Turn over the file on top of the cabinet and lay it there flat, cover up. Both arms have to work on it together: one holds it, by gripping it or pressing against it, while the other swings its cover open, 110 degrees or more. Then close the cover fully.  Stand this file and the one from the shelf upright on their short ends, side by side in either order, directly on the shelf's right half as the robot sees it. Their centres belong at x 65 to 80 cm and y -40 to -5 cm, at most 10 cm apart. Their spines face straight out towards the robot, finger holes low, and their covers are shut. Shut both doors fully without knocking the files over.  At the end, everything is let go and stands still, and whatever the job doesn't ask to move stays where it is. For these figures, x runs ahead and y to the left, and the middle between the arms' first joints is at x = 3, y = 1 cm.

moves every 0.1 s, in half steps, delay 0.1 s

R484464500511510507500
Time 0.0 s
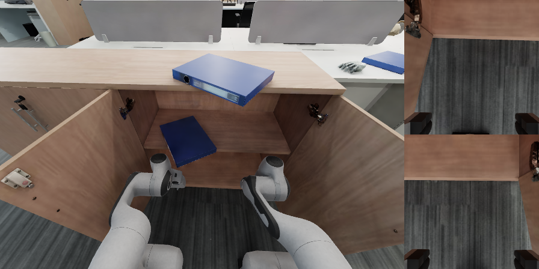C545 R577707345500600502600500496079e573629227 L453711349500600498600500497078e448628234

R466430500520520514500
R449398499531530520500
R439380494535534524500
R434376486536534526500
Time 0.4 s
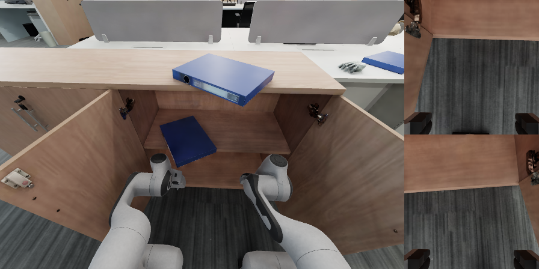C545 R573698348494599511599507487078e573631222 L453711349500600498600500497078e448628234

R433378483536534526500
R435382482534534526500
R436386486534534526500
R436388490534536526500
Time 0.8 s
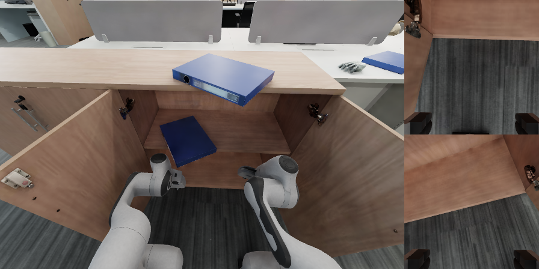C545 R565679347486594531594523473078e573639211 L453711349500600498600500497078e448628234

R437388494534536526500
R439388494534536526500
R441388496534536526500
R443388495536536526500
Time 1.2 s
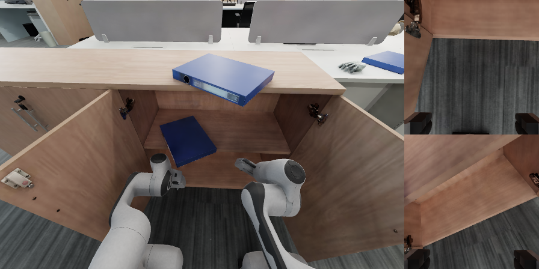C545 R554659346481583553583543463078e570646203 L453711349500600498600500497078e448628234

R445388495536536526500
R447388495534536526500
R449388497534536526500
R449388497534538526500
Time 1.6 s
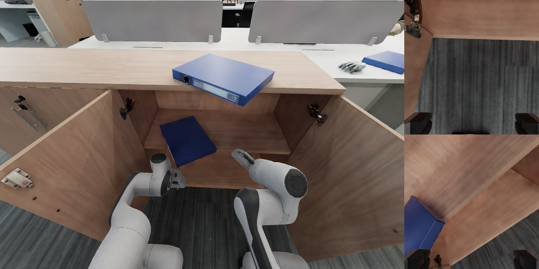C545 R547643346481571568571558460078e566650200 L453711349500600498600500497078e448628234

R447388499534538526500
R447388499534538526500
R447388499534536526500
R448386501534536526500
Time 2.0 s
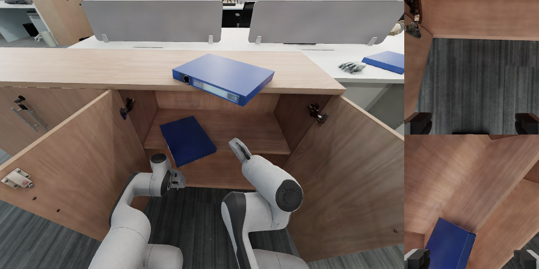C545 R539625346487555582555573460078e558653200 L453711349500600498600500497078e448628234

R448386503534536526500
R449386509534536526500
R449386513534536526500
R448386517534536526500
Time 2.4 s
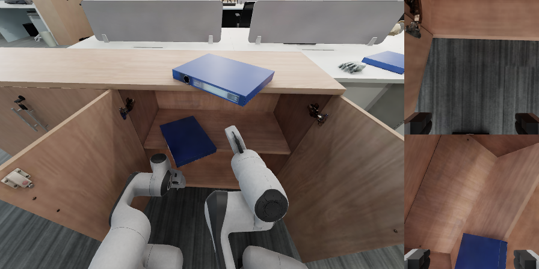C545 R531607346496538592539586466078e546655203 L453711349500600498600500497078e448628234

R448384521534536526500
R447384527534536528500
R446384531536536528500
R446382537536536528500
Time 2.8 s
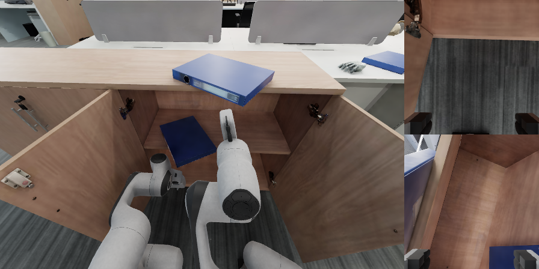C545 R524590348509522597522595476078e531656211 L453711349500600498600500497078e448628234

R447382539536536526500
R447382541536534526500
R447382541536534526500
R461418529523524519500
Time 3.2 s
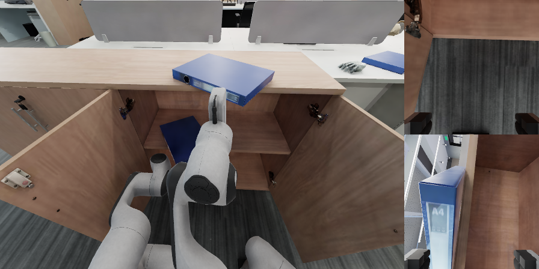C545 R516572353524505597507599493078e517657226 L453711349500600498600500497078e448628234

R474454519511516511500e463506569
R487484508503508506500e482504535
R494498501
R496504499499500506500
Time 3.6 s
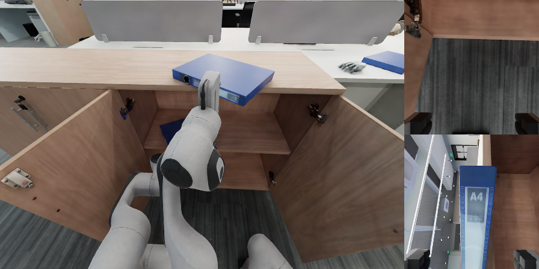C545 R513563357533498594503600501078e511657237 L453711349500600498600500497078e448628234

R498506498499500506500
R498504498
R498504498
hold
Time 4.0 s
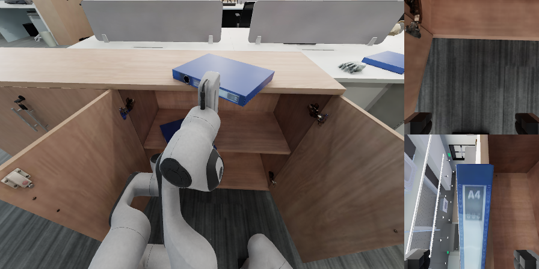C545 R512564357532500595501600500078e511657237 L453711349500600498600500497078e448628234

hold
hold
hold
hold
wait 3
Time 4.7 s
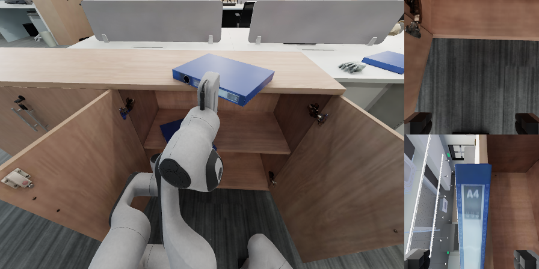C545 R512564356533500595500600500078e511658237 L453711349500600498600500497078e448628234

hold
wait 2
R507498521
R511494539
R511494541
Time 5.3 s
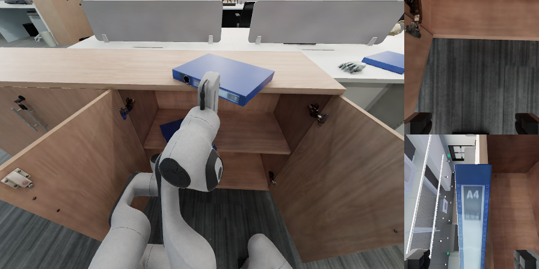C545 R513564357533500594500600500078e510658238 L453711349500600498600500497078e448628234

R509494551e493488541
R505492552e496486543
R503488550499494496500
R501488538499494494500
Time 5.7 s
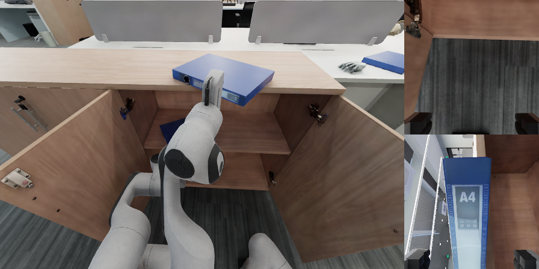C545 R516565363535501594498600500078e509658243 L453711349500600498600500497078e448628234

R498488533499494494500
R496488529499492494500e505486522
R496486531499492494500e505486524
R500486532499492494500
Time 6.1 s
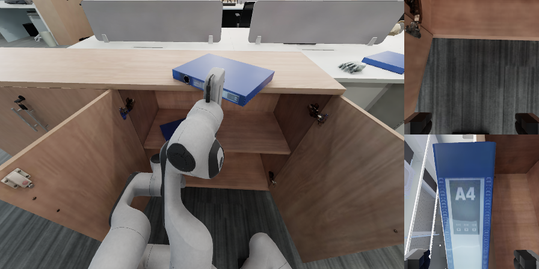C545 R516565366535501594498600500078e508658246 L453711349500600498600500497078e448628234

R500488532499494494500
R500488532499494494500
R497488527499492494500
R495486521499492496500
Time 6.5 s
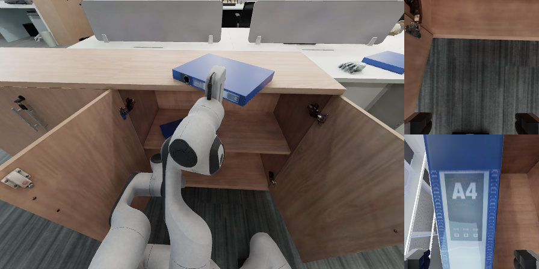C545 R517565368536501593498600500078e507658249 L453711349500600498600500497078e448628234

R494486517499492496500e509484509
R494486515499492496500
R494486515499492494500
R496488513499492494500
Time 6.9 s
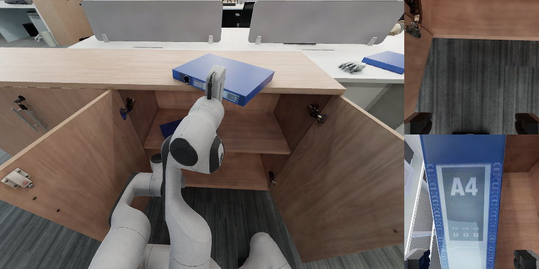C545 R517565369535500593498600500078e507658250 L453711349500600498600500497078e448628234

R496488513499494496500
R497492510500494498500
R499494508
R499498504
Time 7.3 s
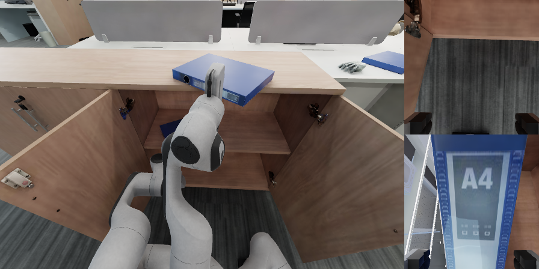C545 R517563370534500594500600500078e508657250 L453711349500600498600500497078e448628234

hold
R496504497
R497504496
R497504496
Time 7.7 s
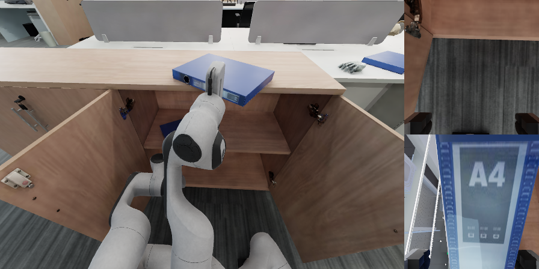C545 R517563371532500595500600500078e508656251 L453711349500600498600500497078e448628234

R499504496
R502504498
R504504497
R504504497
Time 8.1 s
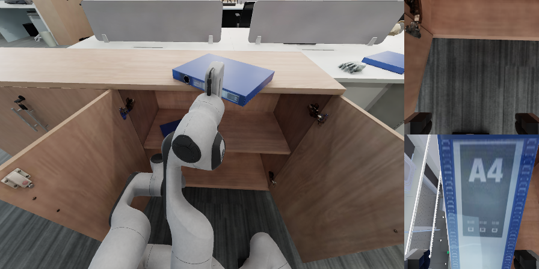C545 R516563371532500595500600500078e508656250 L453711349500600498600500497078e448628234

R504504497
R504504497
R504504497
R502502498
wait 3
R502500498500502500460
R502500498500502500460
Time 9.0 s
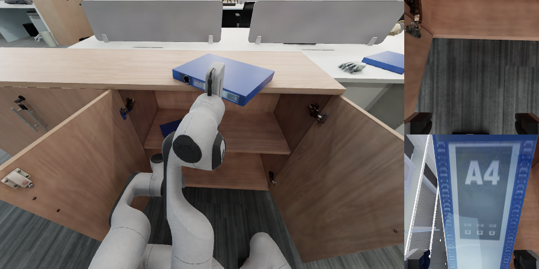C545 R516563371532500595500600500070e508656250 L453711349500600498600500497078e448628234

R502500498500502500470
R502500498500502500491
hold
hold
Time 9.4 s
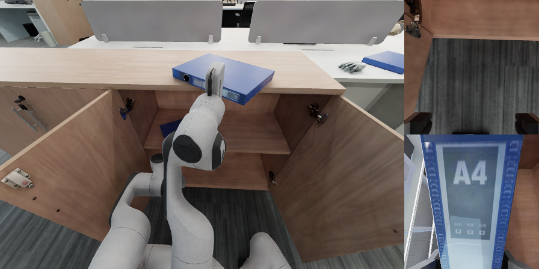C545 R516563371532500595500600500037e508656250 L453711349500600498600500497078e448628234

hold
R502500498500502500464
hold
hold
hold
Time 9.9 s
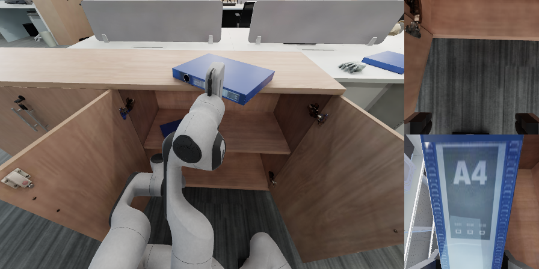C545 R517563370532500595500600500037e508656250 L453711349500600498600500497078e448628234

hold
R502478498499502496490
R502456498501500492490
R505430495503500475490
R505404495505500461490
R506390497508498451490
R508382501509496446490
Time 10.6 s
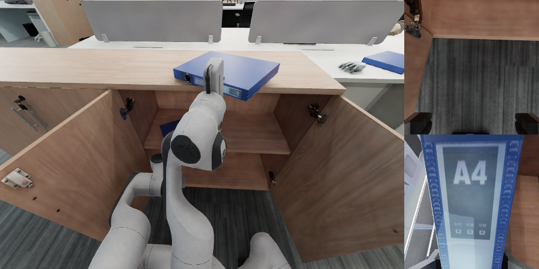C545 R517558368534496594512599500037e509655251 L453711349500600498600500497078e448628234

R510384503509496444490
R510388503509494444490
R508394501509494442490
R506400501509494442490
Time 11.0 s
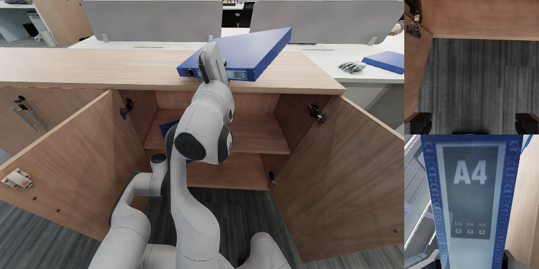C545 R519545366532484593539592503037e512650253 L453711349500600498600500497078e448628234

R503408504509492442490
R499414504509490442490
R499420504509488442490
R499422504507488443490
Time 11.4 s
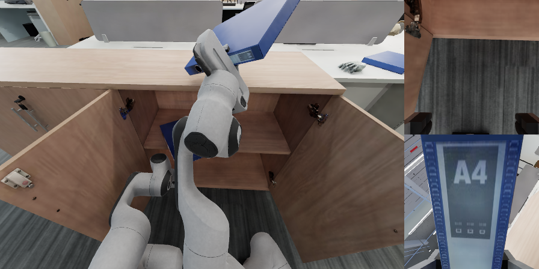C545 R521534365526471592567574505037e518644254 L453711349500600498600500497078e448628234

R501428504507488445490
R501432504507488445490
R501438506509488444490
R501444506509488442490
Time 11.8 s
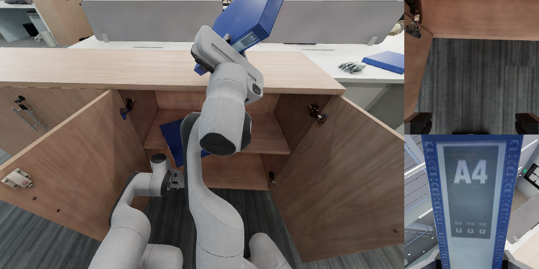C545 R522528364518464592583555506037e524639253 L453711349500600498600500497078e448628234

R499450508509488442490
R499456508509488444490
R499464510508486451490 L501470504509496495465
R499470510508486455490 L503440506517492490465
